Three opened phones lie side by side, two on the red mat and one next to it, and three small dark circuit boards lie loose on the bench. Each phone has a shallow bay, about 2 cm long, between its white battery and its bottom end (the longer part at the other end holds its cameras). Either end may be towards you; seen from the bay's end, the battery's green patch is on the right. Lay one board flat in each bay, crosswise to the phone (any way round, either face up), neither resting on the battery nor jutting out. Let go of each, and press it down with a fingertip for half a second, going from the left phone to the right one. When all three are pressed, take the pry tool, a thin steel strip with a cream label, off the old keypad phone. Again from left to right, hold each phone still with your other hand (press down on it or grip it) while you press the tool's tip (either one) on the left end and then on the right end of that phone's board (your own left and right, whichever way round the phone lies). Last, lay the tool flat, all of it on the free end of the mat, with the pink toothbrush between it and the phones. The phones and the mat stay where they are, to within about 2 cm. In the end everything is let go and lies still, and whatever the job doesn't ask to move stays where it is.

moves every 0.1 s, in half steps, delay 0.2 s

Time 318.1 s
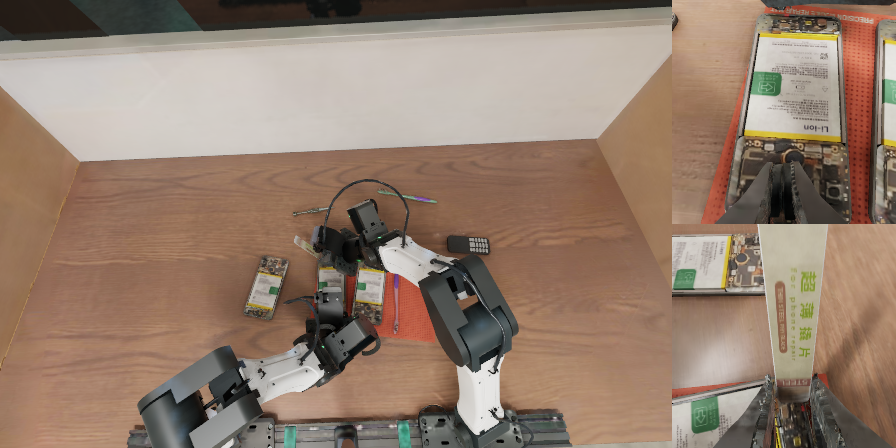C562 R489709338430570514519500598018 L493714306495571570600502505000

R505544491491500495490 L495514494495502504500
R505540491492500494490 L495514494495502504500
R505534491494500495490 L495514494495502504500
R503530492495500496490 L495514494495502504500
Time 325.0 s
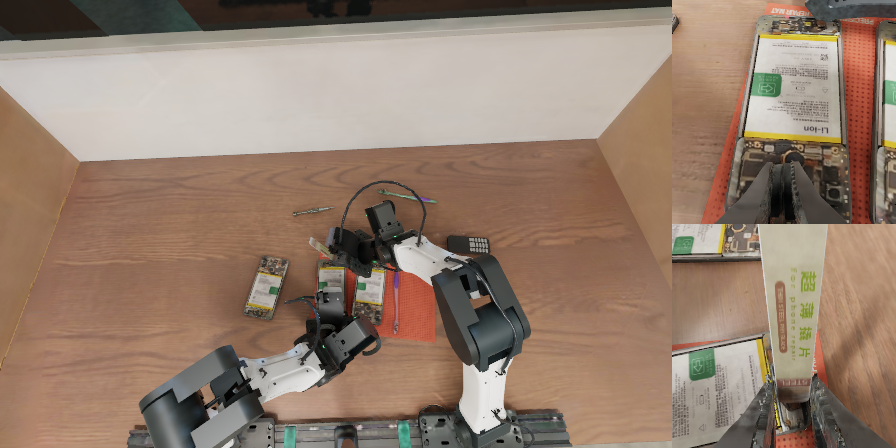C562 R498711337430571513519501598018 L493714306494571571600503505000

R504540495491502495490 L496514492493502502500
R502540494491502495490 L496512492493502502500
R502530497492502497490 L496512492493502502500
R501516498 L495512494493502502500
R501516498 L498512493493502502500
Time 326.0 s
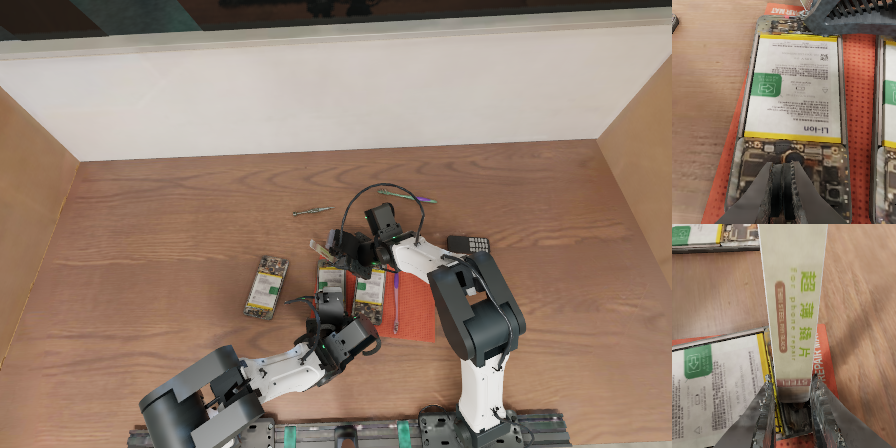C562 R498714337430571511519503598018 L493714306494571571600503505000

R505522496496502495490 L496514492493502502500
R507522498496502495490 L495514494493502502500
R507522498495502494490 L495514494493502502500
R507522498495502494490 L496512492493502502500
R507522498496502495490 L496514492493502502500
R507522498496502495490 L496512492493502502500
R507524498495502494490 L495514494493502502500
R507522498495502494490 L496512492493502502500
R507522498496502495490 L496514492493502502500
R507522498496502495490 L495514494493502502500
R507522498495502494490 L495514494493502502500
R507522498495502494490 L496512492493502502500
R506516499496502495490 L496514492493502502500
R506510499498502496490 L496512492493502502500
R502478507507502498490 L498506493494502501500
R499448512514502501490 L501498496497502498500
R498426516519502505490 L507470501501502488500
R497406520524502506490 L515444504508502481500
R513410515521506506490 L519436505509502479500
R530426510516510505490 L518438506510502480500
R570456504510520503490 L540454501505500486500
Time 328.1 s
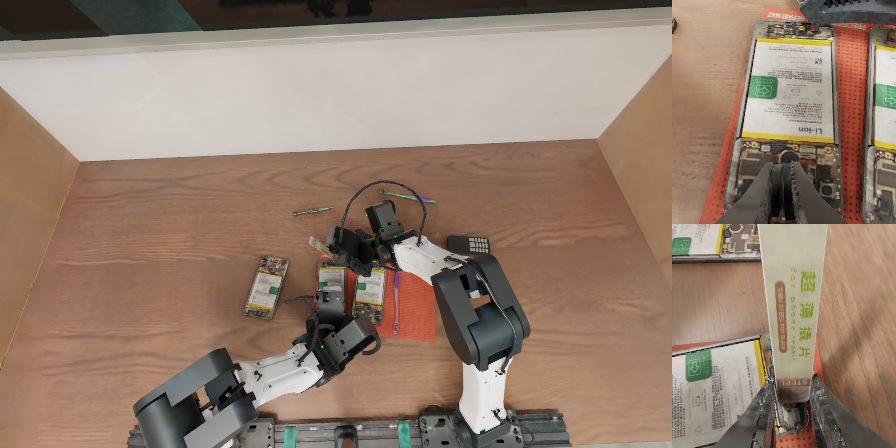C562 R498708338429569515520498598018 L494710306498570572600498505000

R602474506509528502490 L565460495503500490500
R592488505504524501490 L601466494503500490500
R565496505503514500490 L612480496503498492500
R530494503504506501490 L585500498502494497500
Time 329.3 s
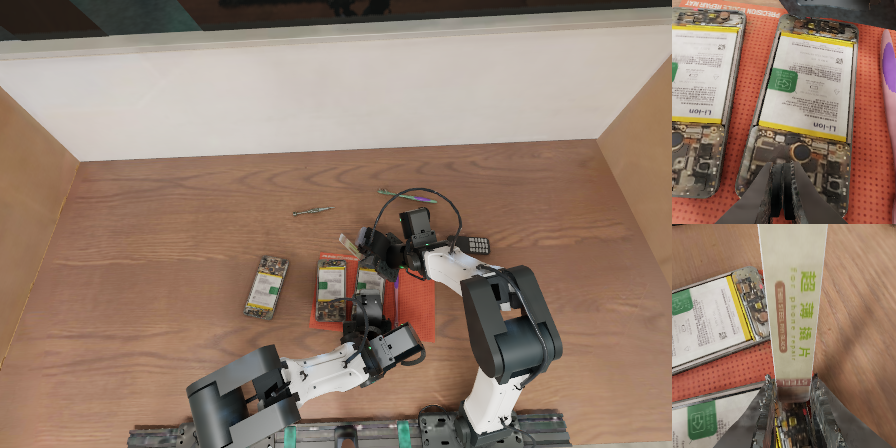C562 R515710337433571524534500594018 L514712303498572569600499503000

R500484503 L507482508505498496500
R499484502 L508482506505498496500
R499484502 L506484505505498496500
R498486503 L503490502
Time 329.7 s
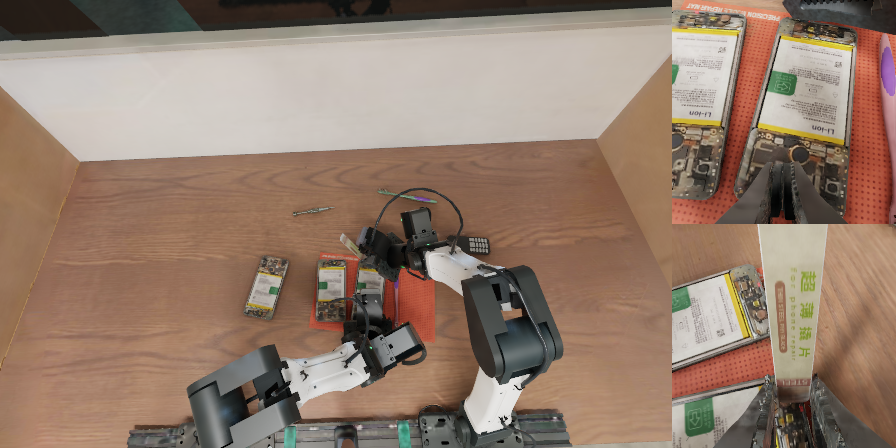C562 R516710337433571524534500594018 L514710304498571570600498504000

R499492502 L500494500
L500494500
L500496500
L500496500
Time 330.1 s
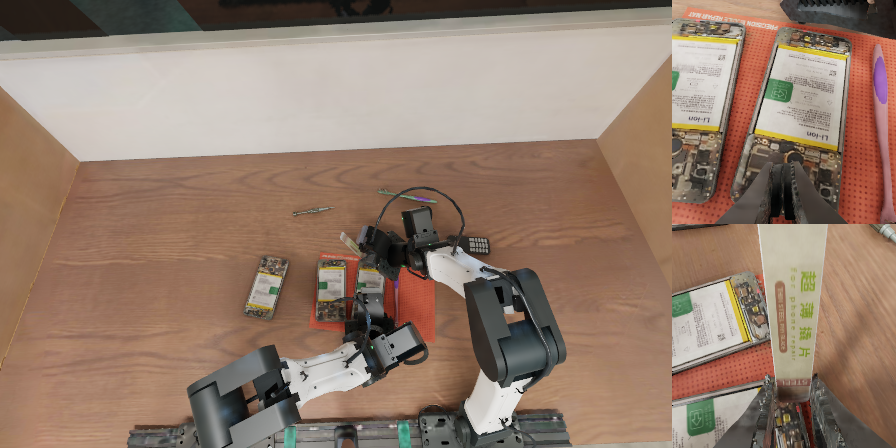C562 R516709338433570526534498594018 L515710304498570571600498505000

L500496500
L501496498
L501496498
hold
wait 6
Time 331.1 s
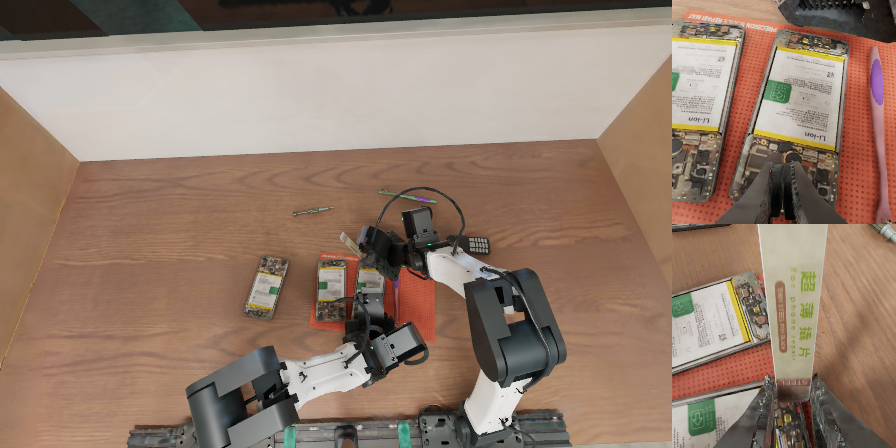C562 R516709338433570526534498594018 L515709304498570571600498505000

L497506500499500502500
L496512499498500503500
R500502500 L494522498497500508500
R498504499 L492532497495500509500
R500514497496500499490 L492538497494500511500
R502522494492500497490 L490544497493500512500
R501528493491500498490 L490544497493500512500
R502534491490500497490 L492540497494500511500
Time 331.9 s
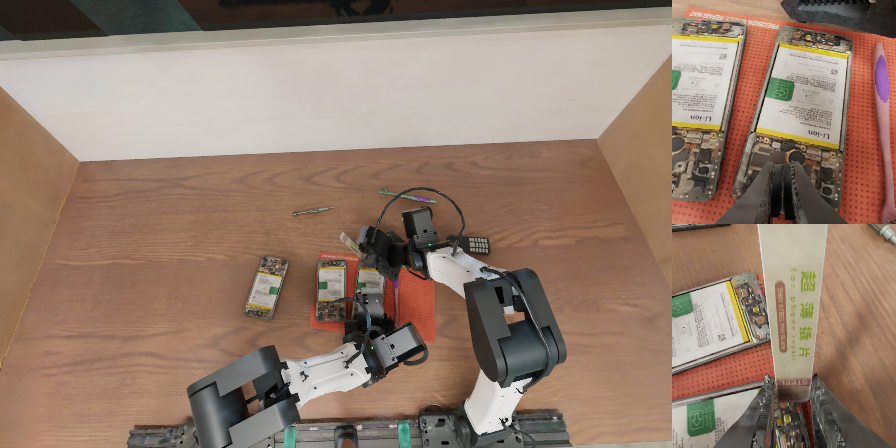C562 R516709338433569526534498594018 L514711304497571570600500505000

R502534491490500497490 L494534498495500509500
R503540490488500496490 L494530498497500508500
R501546488487500497490 L496526499498500506500
R503548487485500496490 L496526499498500506500
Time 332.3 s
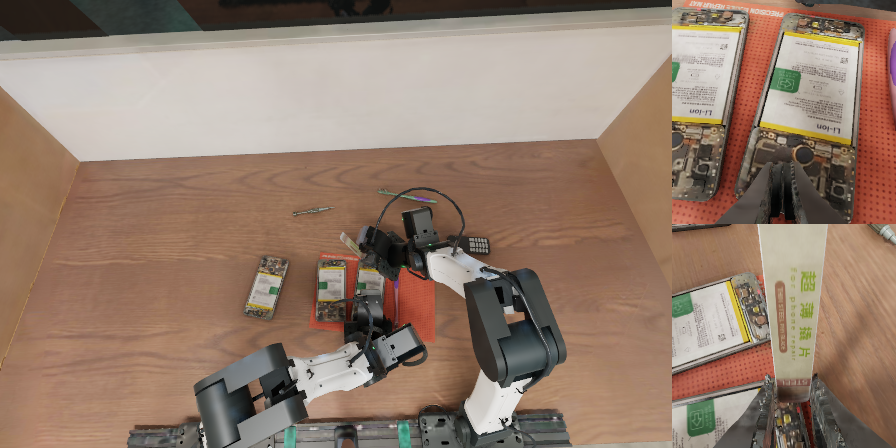C562 R516709338433569526534498594018 L513713303495571570600502505000

R503548487485500496490 L496526499498500506500
R501546488487500497490 L496526499498500506500
R503542490488500496490 L496520499
R503538490490500497490 L497516498
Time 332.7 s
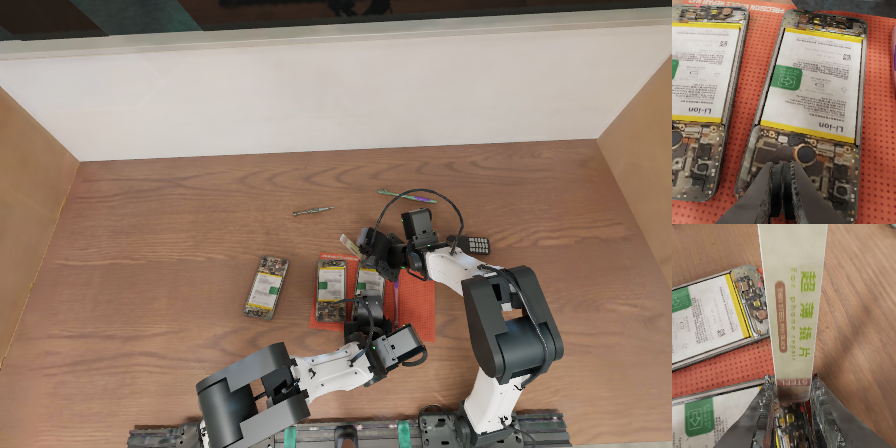C562 R516711337433570524534500594018 L513714304495571570600503505000

R502532491490500497490 L497516498495502504500
R502532491490500497490 L496516495493502502500
R502532491490500497490 L496516495493502502500
R502532491490500497490 L496516495493502502500
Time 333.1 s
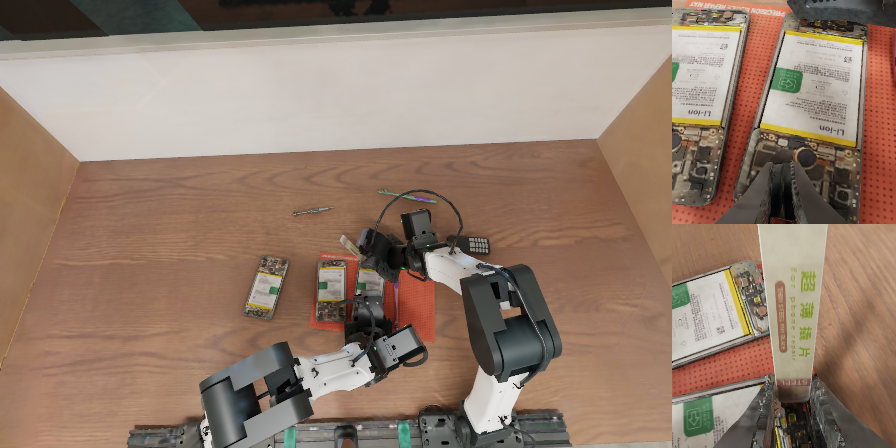C562 R516712337433571524534500594018 L513714304494570571600503505000

R501526493492500497490 L496516495493502502500
R501516496 L496516495493502502500
R502516497 L496516495493502502500
R502516497 L498516493493502502500
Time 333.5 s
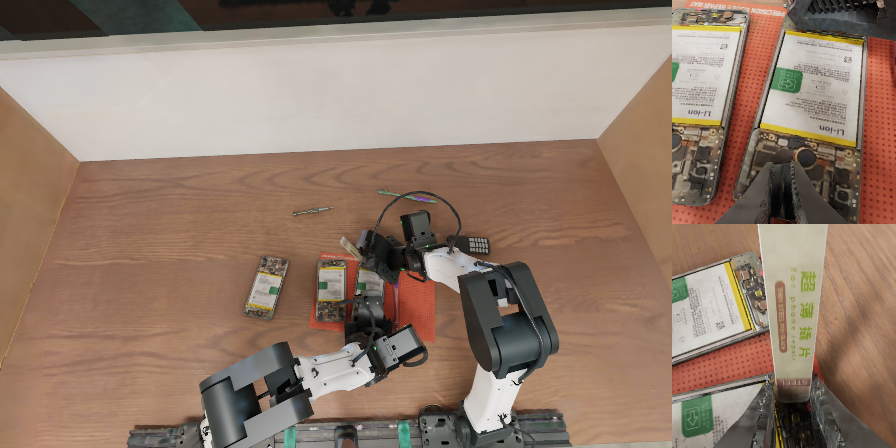C562 R516714336433571522534502594018 L513714304494570571600503505000

R501514498 L498516493493502502500
R503514500 L496516495493502502500
R503514500 L496514495493502502500
R504514501 L496514495493502502500
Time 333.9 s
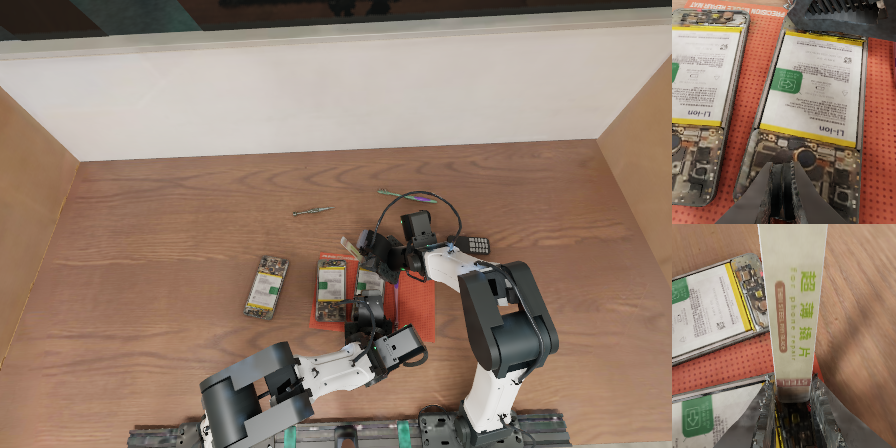C562 R516714336433571522534503594018 L513714304494570571600504505000

R504514501 L496514495493502502500
R504514501 L498514493493502502500
R503514500 L496514495493502502500
R503514500 L496514495493502502500
R504510501 L496514495493502502500
R503504502500502497490 L498514493493502502500
R503474510508502499490 L498514493493502502500
R499444514517500501490 L496514495493502502500
R498428519522500502490 L496514495493502502500
R497414520526500502490 L496514495493502502500
R515426517524500501490 L496514495493502502500
R532446507518500499490 L496514495493502502500
R547472501511500499490 L498514493493502502500
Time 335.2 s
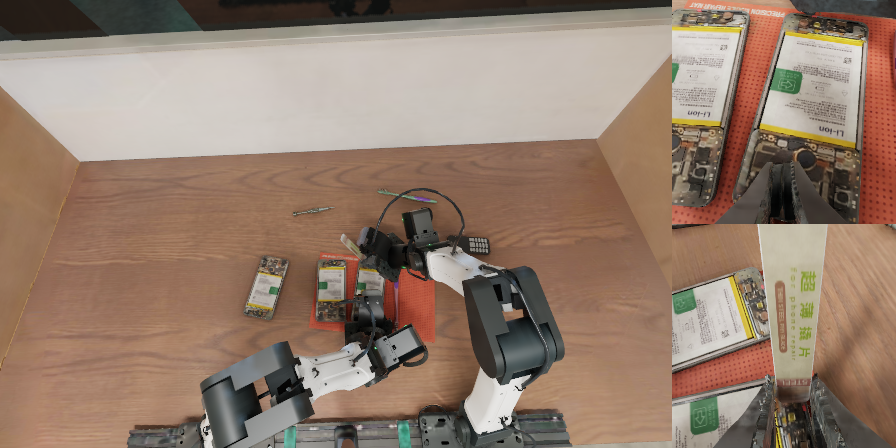C562 R516708337432569525534499594018 L513714304494570571600504505000

R551486494508498499490 L498514493493502502500
R530494490506496499490 L496514495493502502500
R510500490504494501490 L496514495493502502500
R499500492502494501490 L496514495493502502500
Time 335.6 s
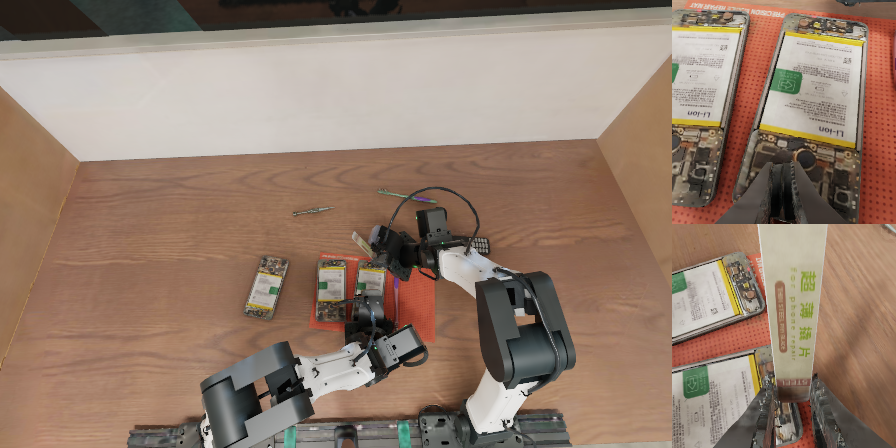C562 R524709337434571526536499593018 L513714304494570571600504505000

R499506492 L498514493493502502500
R498504493 L498514493493502502500
R498498496 L496514495493502502500
R497494498 L495514494493502502500
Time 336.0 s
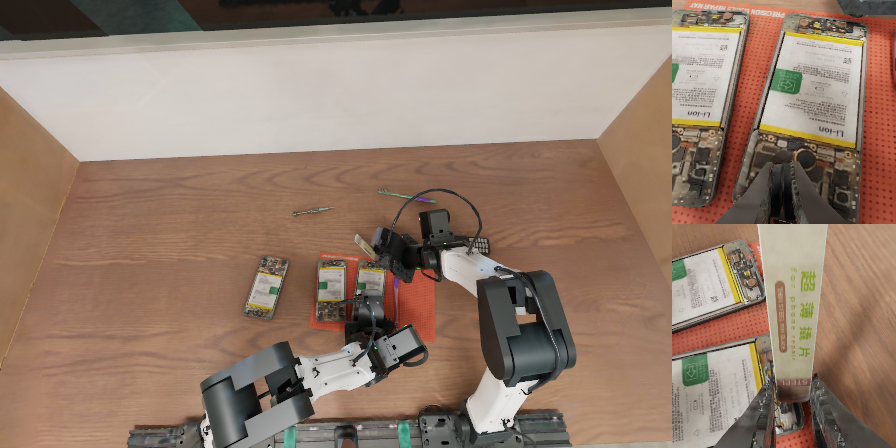C562 R524711336434571525535500594018 L513714304494570571600504505000

R497492498 L495514494493502502500
R497492498 L495514494493502502500
R497492498 L495514494493502502500
R497492498 L495514494493502502500
R499492502 L495514494493502502500
R499490502 L495514494493502502500
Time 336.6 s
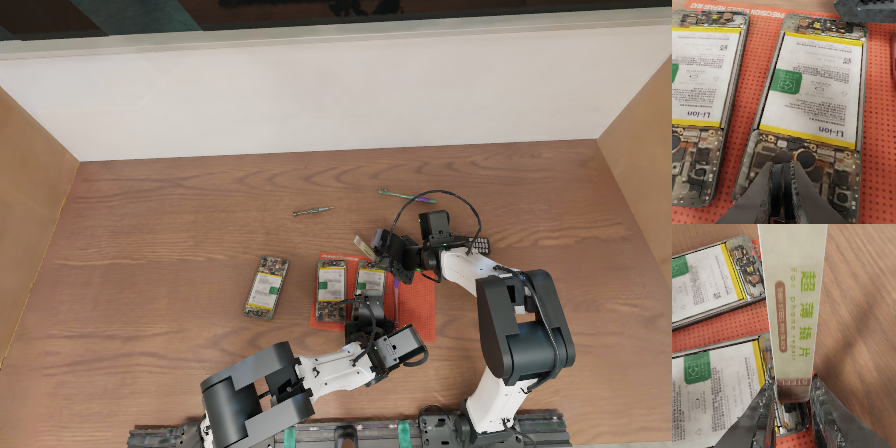C562 R524711335434571524534501594018 L513714304494570571600504505000

R500492503 L495514494493502502500
R500492503 L495514494493502502500
R500492503 L496514492493502502500
R500492503 L496514492493502502500
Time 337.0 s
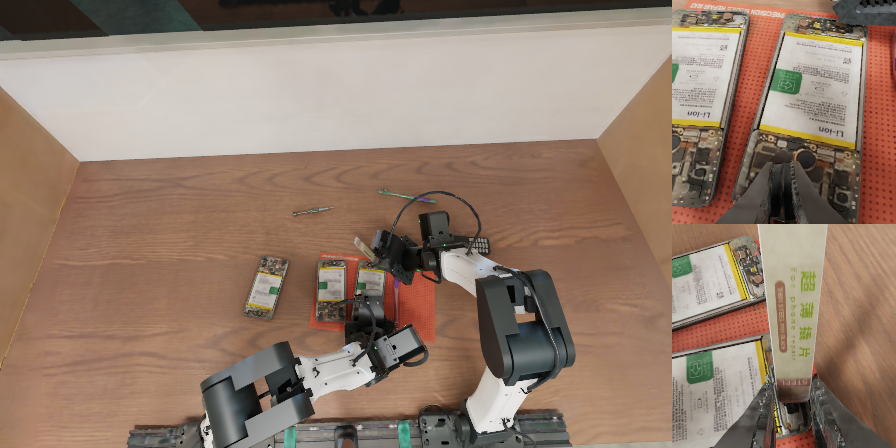C562 R524711335433570524534500594018 L513714304494570571600504505000

R500492503 L495514494493502502500
R500492503 L495514494493502502500
R500492503 L495514494493502502500
R500494503 L495514494493502502500
L495514494493502502500
L495514494493502502500
L495514494493502502500
R500504500 L495514494493502502500
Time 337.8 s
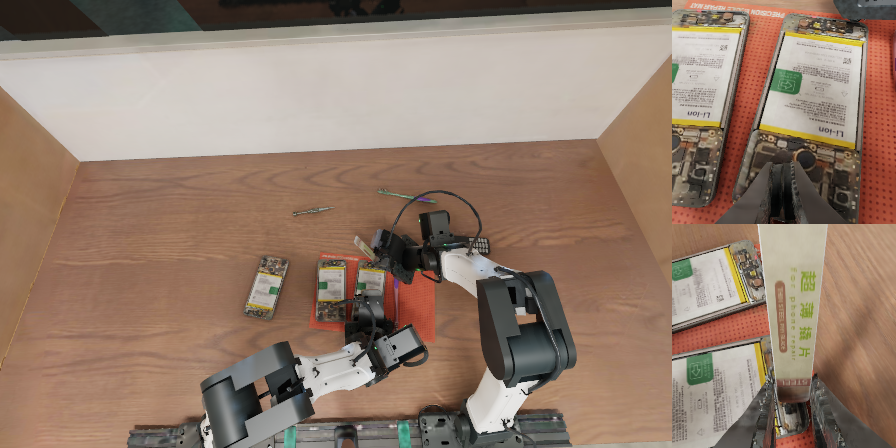C562 R524710336433570525534499594018 L513714304494570571600504505000

R501508498497500500490 L495514494493502502500
R501516496494500498490 L495516494493502502500
R502522494491500498490 L495516494493502502500
R501522493491500498490 L495516494493502502500
R502528491491500498490 L495516494493502502500
R502534491488500499490 L496516492493502502500
R501536488488500499490 L496516492493502502500
R501542488487500497490 L495516494493502502500
R503544487487500497490 L495516494493502502500
R503540487487500497490 L495516494493502502500
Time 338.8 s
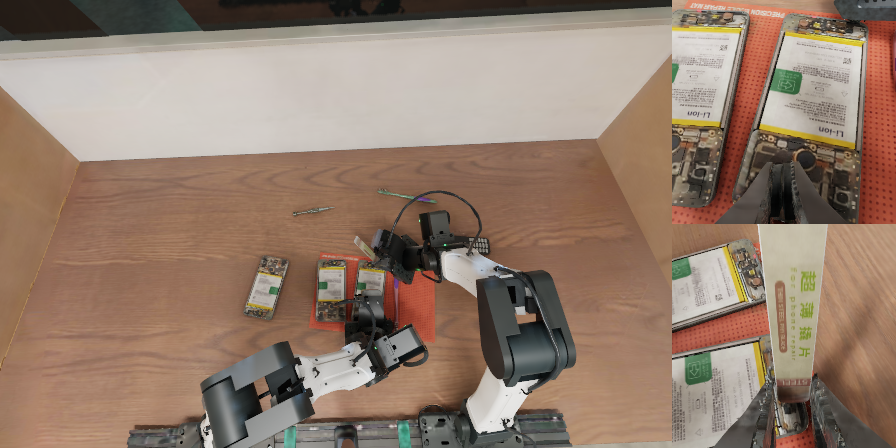C562 R524711336433570524534499594018 L513714304494570571600504505000

R501536488488500499490 L495516494493502502500
R500532490488500499490 L495516494493502502500
R501532488488500499490 L496516492493502502500
R502532491490500497490 L495516494493502502500
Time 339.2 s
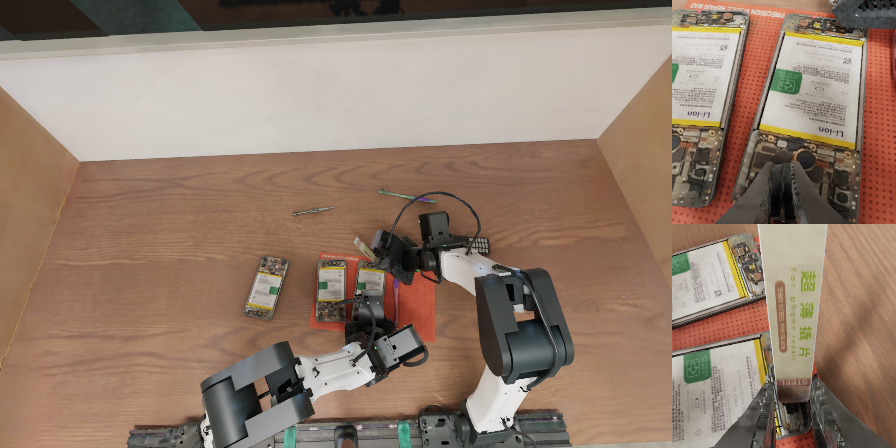C562 R524712335433571523534501594018 L513714304494570571600504505000

R502532491490500497490 L495516494493502502500
R501524493491500498490 L495516494493502502500
R501516496 L495516494493502502500
R501516496 L495516494493502502500
R501514498 L495516494493502502500
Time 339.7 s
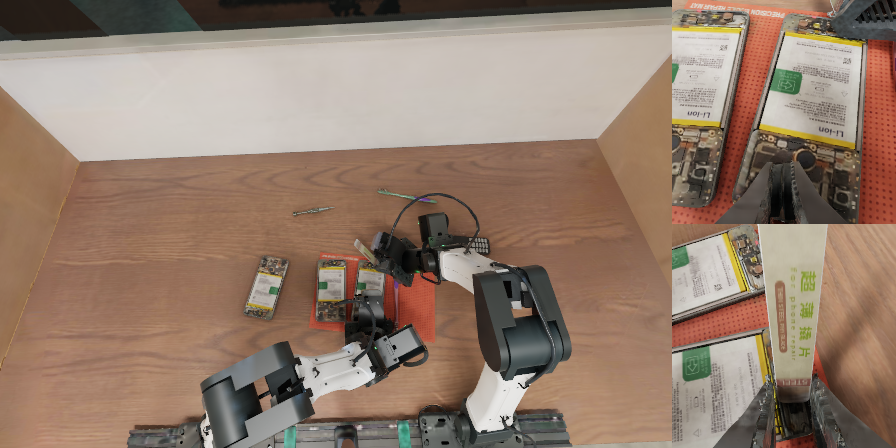C562 R524714335433571522534503594018 L513714304494570571600504505000

R502514497 L495516494493502502500
R504514498 L495516494493502502500
R506514499 L496516492493502502500
R504514498 L495516494493502502500
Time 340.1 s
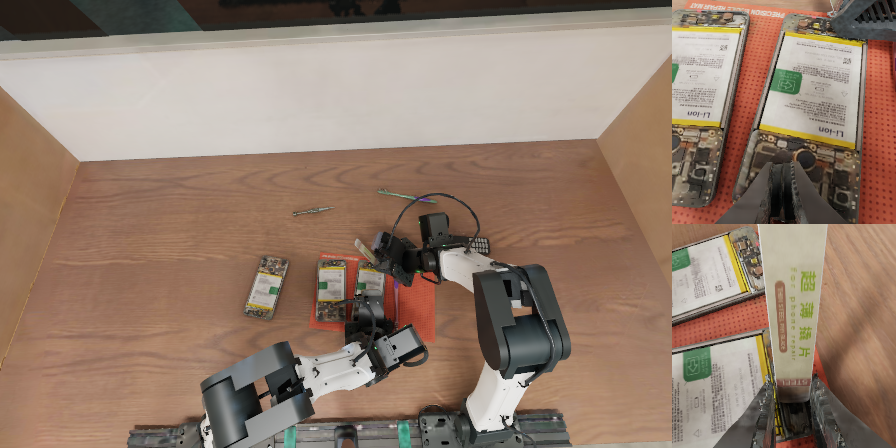C562 R524714335432570521533504594018 L513714304494570571600504505000

R504514498 L495516494493502502500
R504514498 L495516494493502502500
R506514499 L495516494493502502500
R506514499 L495516494493502502500
R504510501 L495516494493502502500
R504506501501502496490 L495516494493502502500
R504478508508502496490 L498510493494502501500
R503452512515502497490 L499504494494502498500
R501434516521502499490 L505478496497502490500
R500418523527502498490 L513450500501502483500
R503428512517508498490 L514434501503502480500
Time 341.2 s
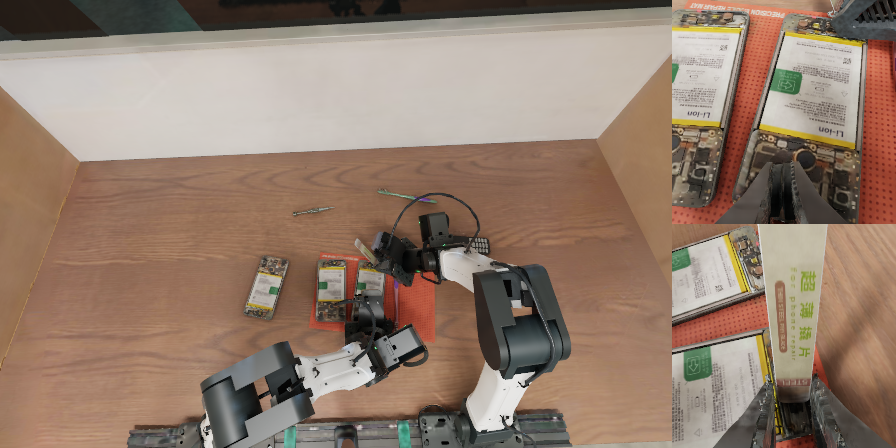C562 R524712335433570522534503594018 L513714304494570571600504505000

R507446501506516495490 L516422505507502478500
R519462482489534489490 L494428505506500482540
R527470465475550486490 L471438505504500488540
R531470460468562483490 L430436502503500492540
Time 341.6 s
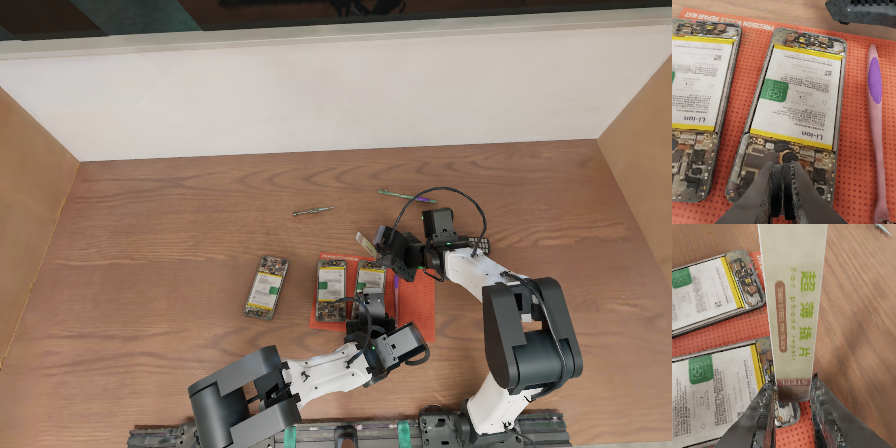C562 R526706335436572527539500592018 L516708304500570572600495504018

R535472461465568480490 L398432504504500495521
R539474462466572479490 L379428505504500498510
R543476465466574479490 L378428504
R543480465467576477490 L378436501
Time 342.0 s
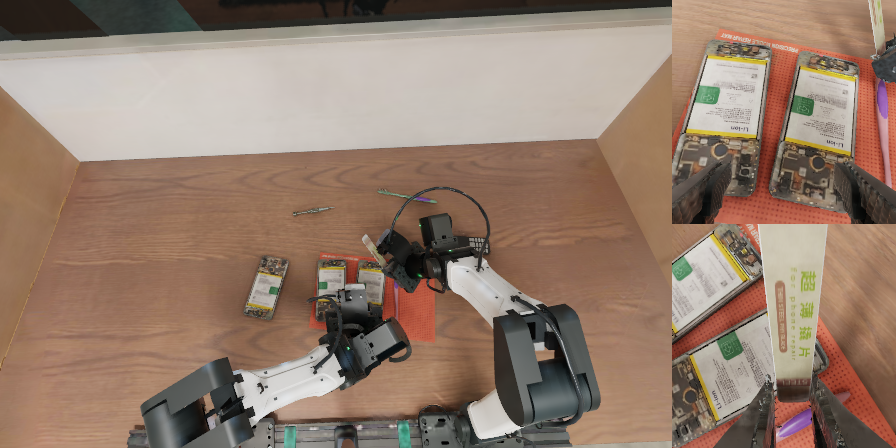C562 R530705326453585525564514576018 L503699304502569572599491506060

R542482469469576478490 L382442499502506501500
R540478478473576476490 L406456498502508501500
R538472484477576477490 L431468494500508503500
R534472489480576477490 L461486492499508504500
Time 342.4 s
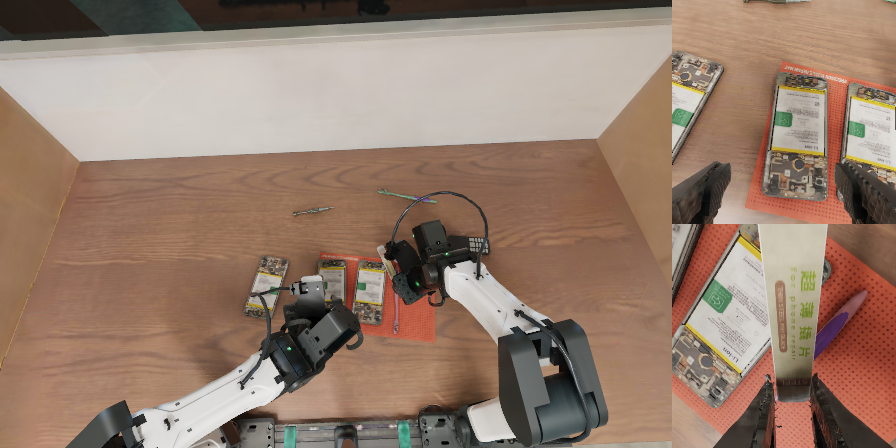C562 R537708314473596511588520544018 L484689305502568573599490507060

R534476486477574477490 L478494493500506503500
R534486486479568478490 L488498493
R532496485479560478490 L488496496
R525508487483544482490 L487494497
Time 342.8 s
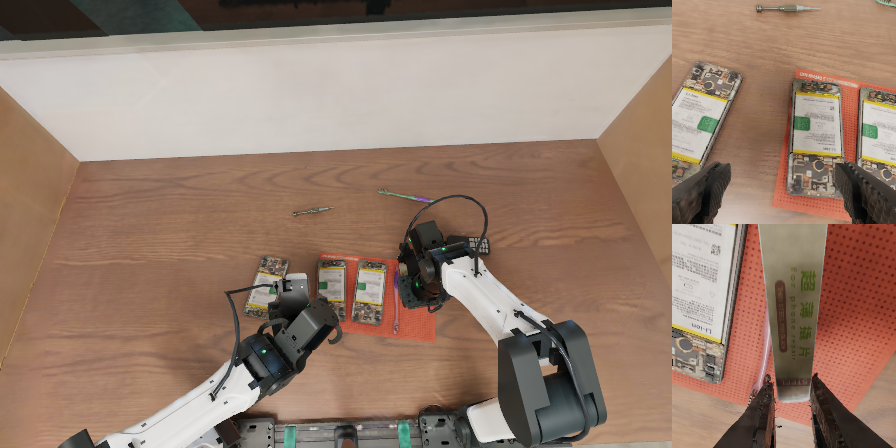C562 R542707307487599498599513508018 L480688305503569572600492505060

R522514494491528485490 L487494497
R516520499494516488490 L491494498
R514526495490510490490 L496496499
R512526494490506490490
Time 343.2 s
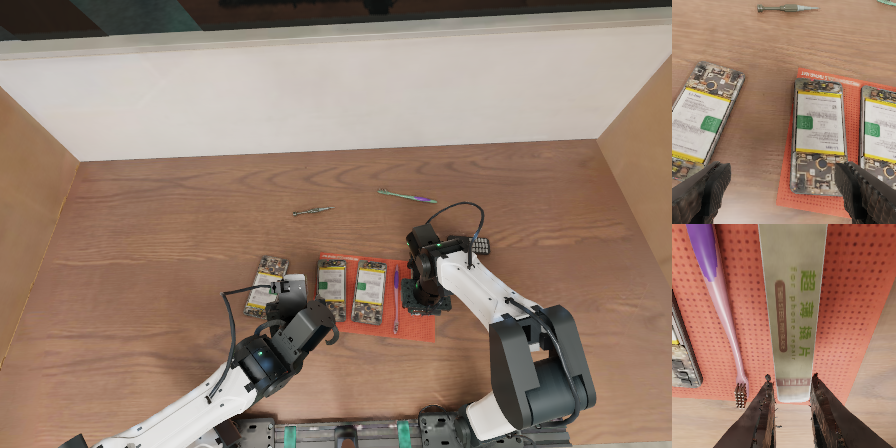C562 R545710302493599487599506491018 L479687305503569573600491504060

R511522496492504491490
R509512502496504492490
R509504505501504493490
R508498509505504494490
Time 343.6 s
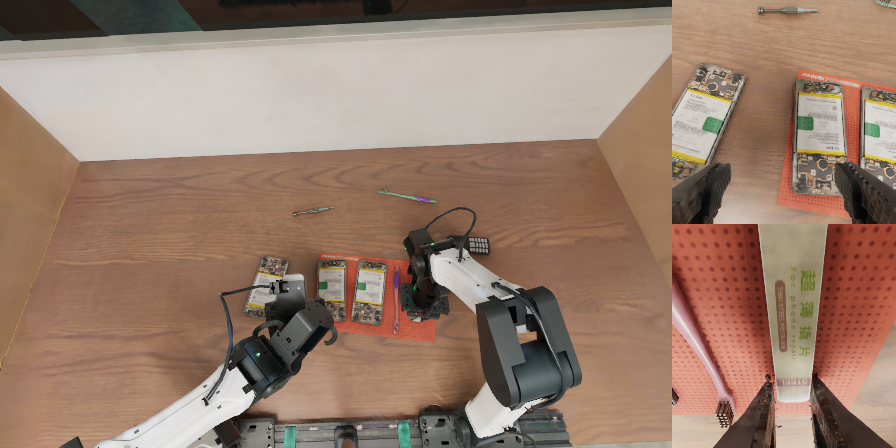C562 R546716300495597478599503490018 L479687305503569573600491504060

R508496509505504494490
R508496509505504494490
R508496509505504494490
R508496509505502494490
R508496509505502494490
R508496509504502495490
R504496508
R499496507
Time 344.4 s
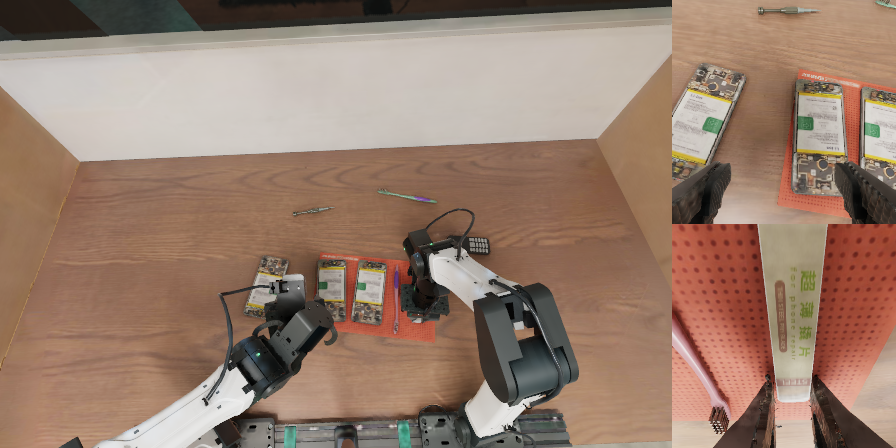C562 R546716300497598478599500489018 L479687305503569573600491504060

R498496506
R498496506
R498496506
R498496506
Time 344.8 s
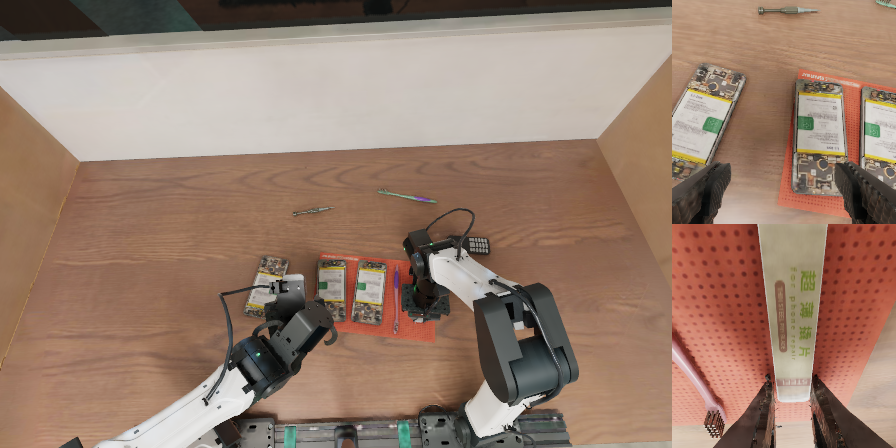C562 R547716300498598479599499489018 L479687305503569573600491504060

R496496505
R498498503
hold
hold
hold
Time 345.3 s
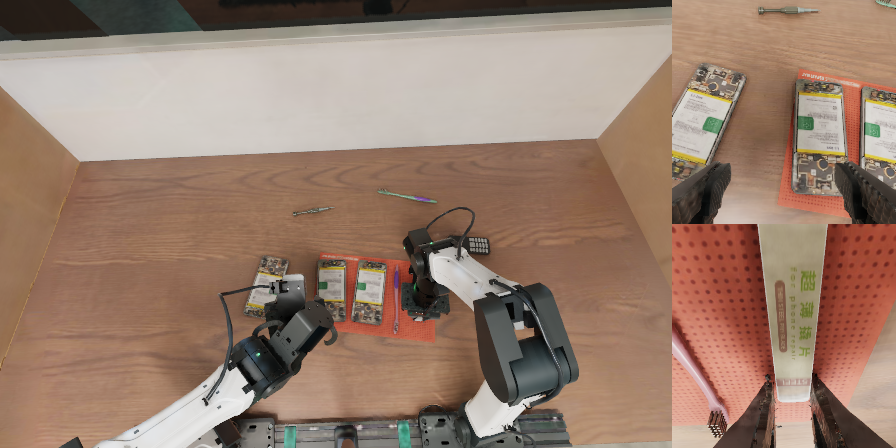C562 R547716301498598479599500488018 L479687305503569573600491504060

R497498500500500500517
R498498499500500500517
R498498499500500500513
hold
hold
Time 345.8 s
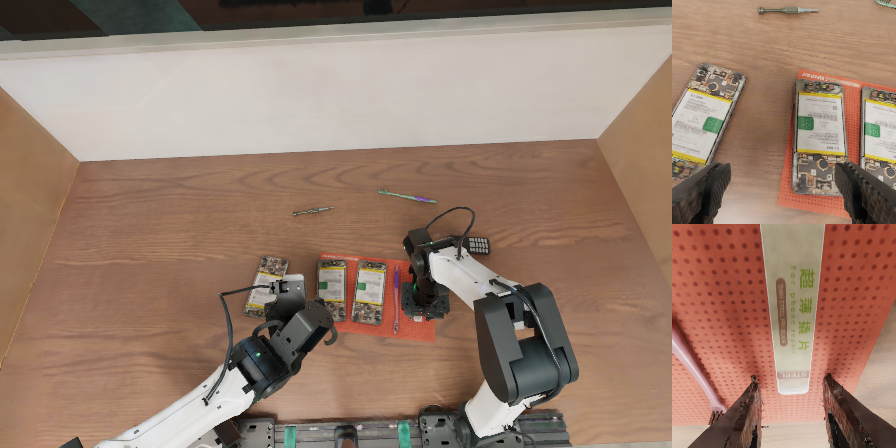C562 R547716301498598480599500488034 L479687305503569573600491504060

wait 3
R499490504506500502500
R498478509510500503500
R496450512519500505526
R496426515525500507526
R502402494521500506511
R507390478515500504500
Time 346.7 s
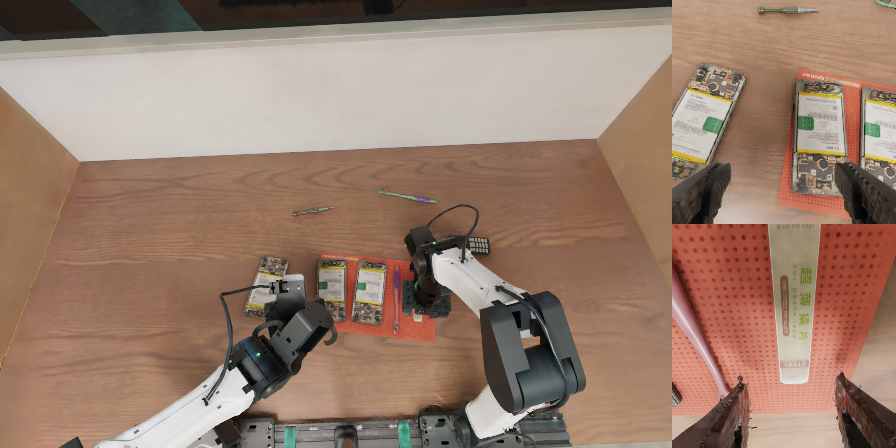C562 R546709302496599486599502489059 L479687305503569573600491504060

R508406481510500503500
R506426489510500503500
R505462496507500501500
R503484502
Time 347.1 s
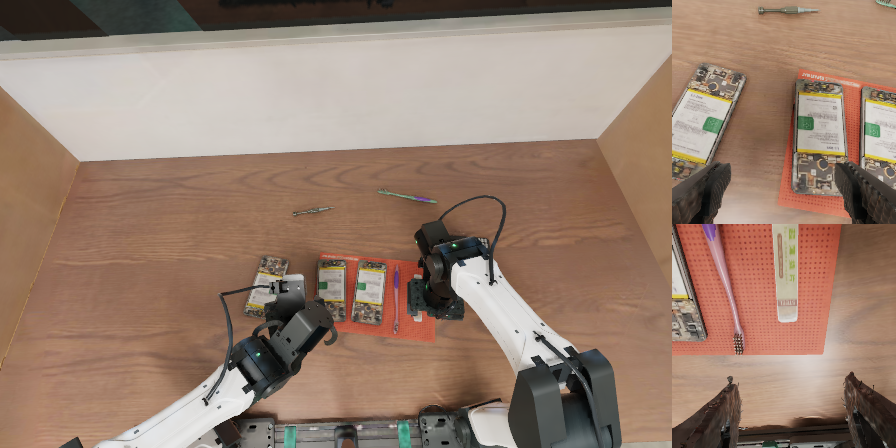C562 R547693297495599491599504489059 L479687305503569573600491504060

R502492504
R502494504
R501494506
R501494506
R502494504
R500496503
hold
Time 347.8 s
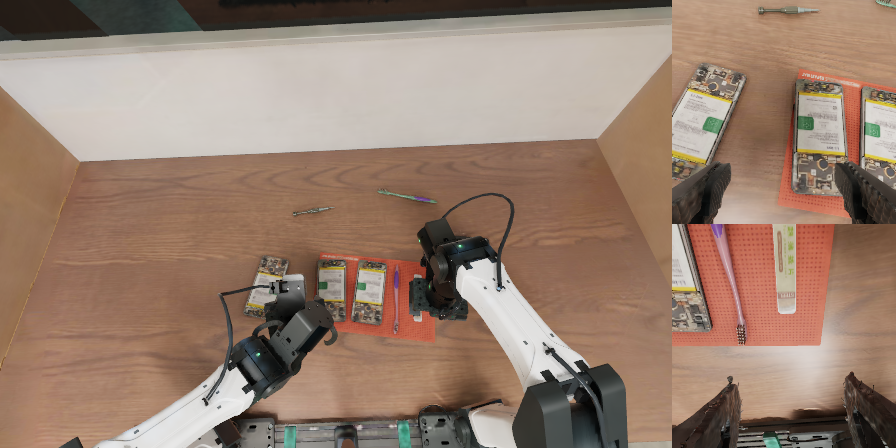C562 R548692297495600492599504488059 L479687305503569573600491504060

hold
hold
hold
hold
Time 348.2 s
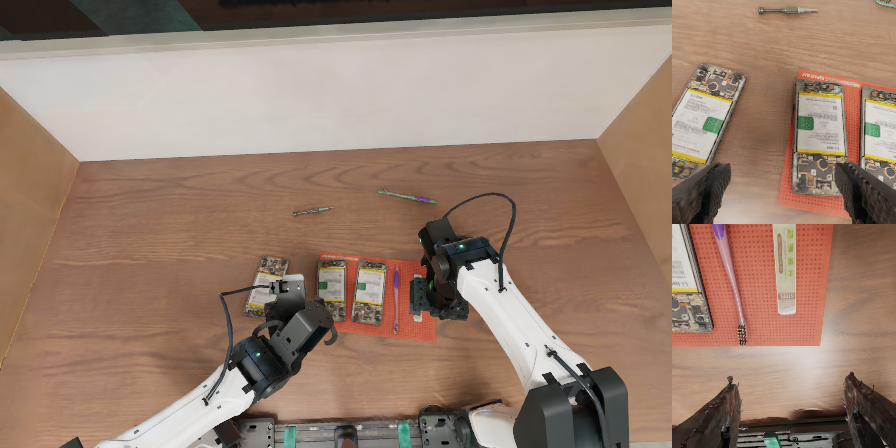C562 R548691297495600493599504488059 L479687305503569573600491504060

hold
hold
hold
hold
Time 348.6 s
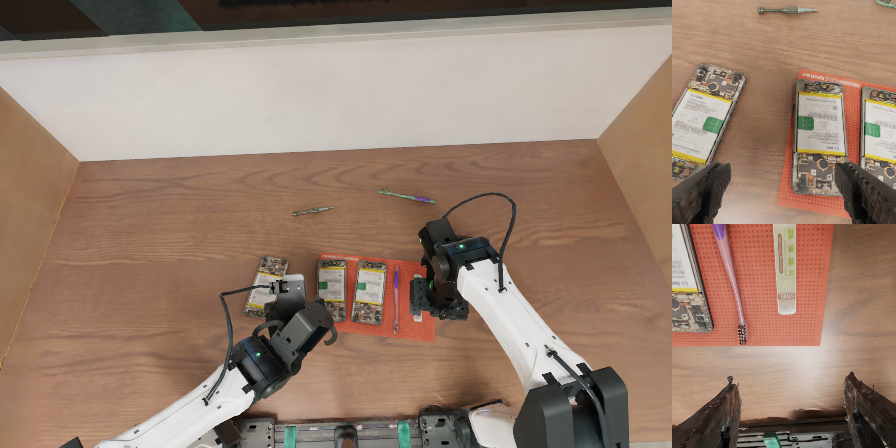C562 R548691297495600493599504489059 L479687305503569573600491504060

hold
hold
hold
hold
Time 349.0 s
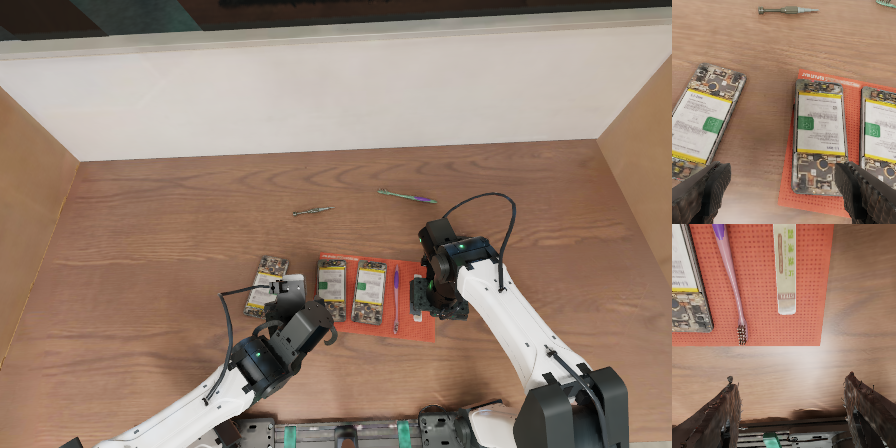C562 R548691297495600493599504489059 L479687305503569573600491504060

hold
hold
hold
hold
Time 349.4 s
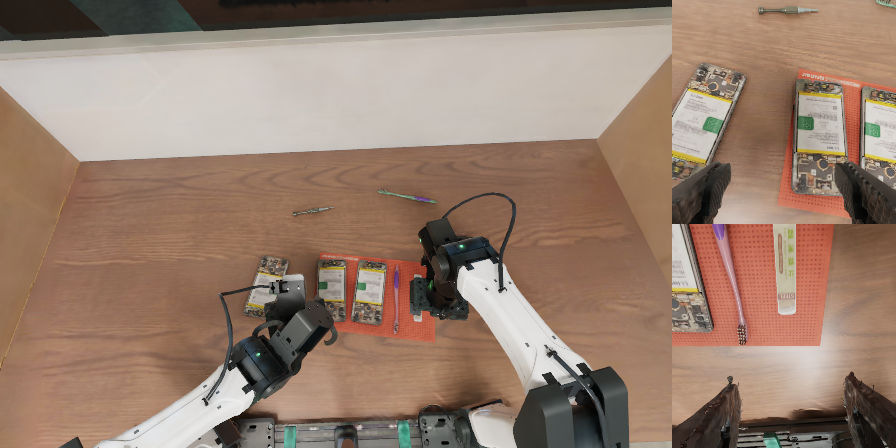C562 R548691297495600493599504489059 L479687305503569573600491504060

done
